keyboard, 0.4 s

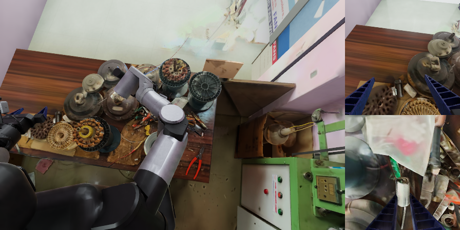R -91 920 316, 34 94 3, -41 18 -90, 24. L -606 744 221, -4 60 80, 100 -2 6, 103. Camera 949, 0 97 25, 100 0 0

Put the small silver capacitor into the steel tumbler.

R> d1 r31 s1 x24
